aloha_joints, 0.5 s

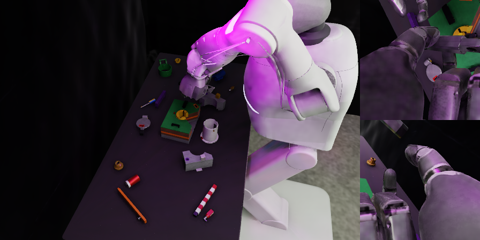R joints 44 -59 26 109 28 -14 -20, 421 -57 210, 31 91 27, 1 -29 96, 26, tips -49 -76 200, -46 -109 198, -28 -77 98, -6 -78 91, 12 -85 82. L joints 153 -10 -59 115 61 -27 -31, 381 15 249, -3 -71 -70, 10 70 -71, 11, tips -43 87 192, -44 107 193, -26 79 99, -6 81 93, 13 87 83. Camera 227 890 994, 16 -67 -72, -97 -22 0
[2.669, -0.172, -1.037, 2.008, 1.069, -0.476, -0.543, 0.12, -0.043, 0.087, 0.192, -0.044, 0.107, 0.193, -0.026, 0.079, 0.099, -0.006, 0.081, 0.093, 0.013, 0.087, 0.083, 0.771, -1.023, 0.448, 1.900, 0.489, -0.245, -0.344, 0.28, -0.049, -0.076, 0.200, -0.046, -0.109, 0.198, -0.028, -0.077, 0.098, -0.006, -0.078, 0.091, 0.012, -0.085, 0.082]

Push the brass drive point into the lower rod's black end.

[2.669, -0.172, -1.037, 2.008, 1.069, -0.476, -0.543, 0.00, -0.043, 0.087, 0.192, -0.043, 0.107, 0.193, -0.026, 0.079, 0.099, -0.006, 0.081, 0.093, 0.013, 0.087, 0.083, 0.917, -1.166, 0.235, 1.923, 0.185, -0.281, -0.310, 0.30, -0.048, -0.076, 0.200, -0.046, -0.108, 0.198, -0.028, -0.077, 0.098, -0.006, -0.078, 0.091, 0.012, -0.085, 0.082]
